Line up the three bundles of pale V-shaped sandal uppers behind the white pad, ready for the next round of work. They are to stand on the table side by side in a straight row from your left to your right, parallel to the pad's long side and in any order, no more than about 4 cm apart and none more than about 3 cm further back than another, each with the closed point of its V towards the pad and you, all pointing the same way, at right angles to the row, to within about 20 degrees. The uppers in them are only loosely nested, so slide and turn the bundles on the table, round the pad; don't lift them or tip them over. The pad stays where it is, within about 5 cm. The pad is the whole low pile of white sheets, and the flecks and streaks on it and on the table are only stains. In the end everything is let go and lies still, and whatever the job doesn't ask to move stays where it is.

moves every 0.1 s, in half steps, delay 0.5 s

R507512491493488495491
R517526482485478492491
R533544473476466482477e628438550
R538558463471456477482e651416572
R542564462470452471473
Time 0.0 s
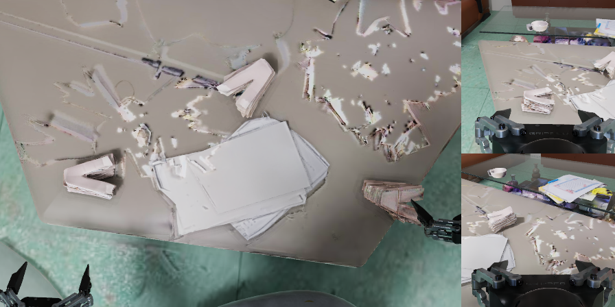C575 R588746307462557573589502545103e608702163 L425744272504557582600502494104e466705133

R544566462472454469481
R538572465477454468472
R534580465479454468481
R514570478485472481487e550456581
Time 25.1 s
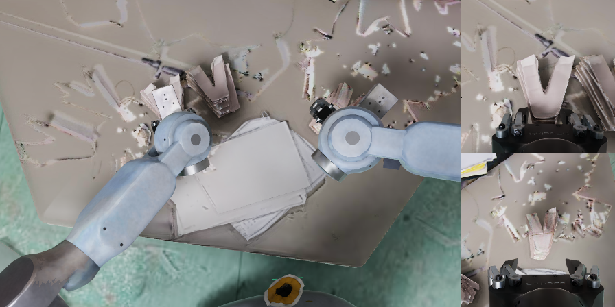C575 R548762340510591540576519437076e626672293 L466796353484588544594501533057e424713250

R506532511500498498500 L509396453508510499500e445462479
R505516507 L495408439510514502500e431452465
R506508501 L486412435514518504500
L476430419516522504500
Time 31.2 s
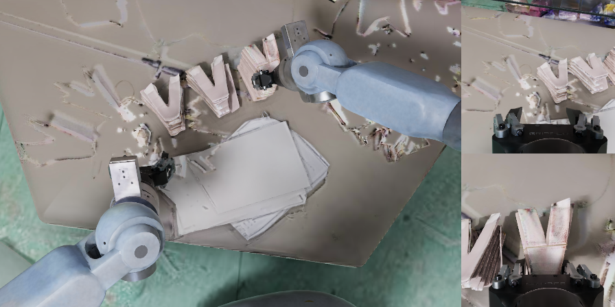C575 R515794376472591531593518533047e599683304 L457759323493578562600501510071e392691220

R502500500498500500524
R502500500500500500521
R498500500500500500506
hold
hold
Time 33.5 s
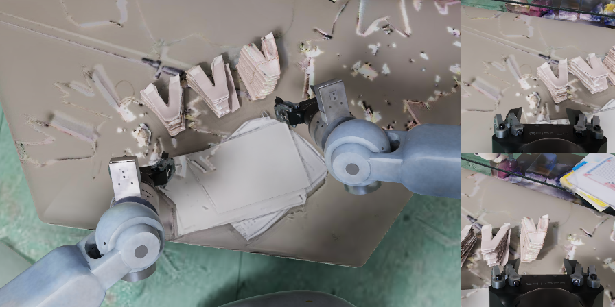C575 R528758355478575562594500534069e627670293 L457759323493578562600501510071e392691220

hold
hold
hold
hold
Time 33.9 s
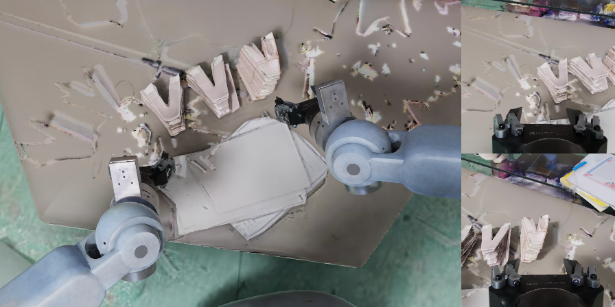C575 R528758355477575562594501534069e628670292 L457759323493578562600501510071e392691220

hold
hold
hold
hold
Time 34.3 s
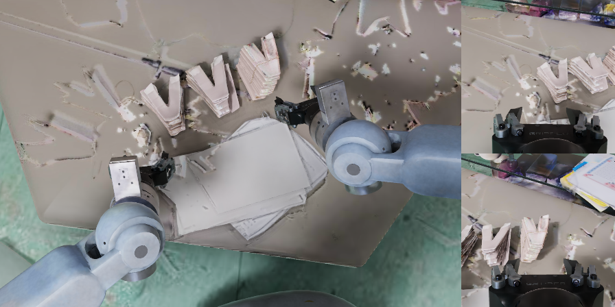C575 R528758355477575562594501534069e628670292 L457759323493578562600501510071e392691220

hold
hold
hold
hold
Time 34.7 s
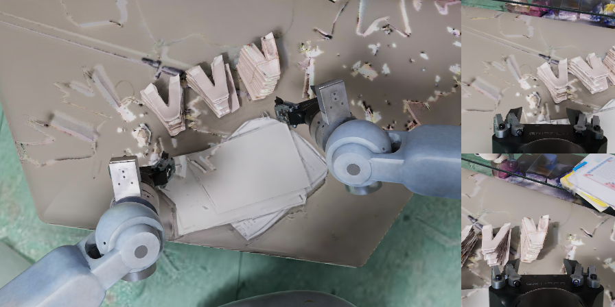C575 R528758355477575562594501534069e628670292 L457759323493578562600501510071e392691220

done
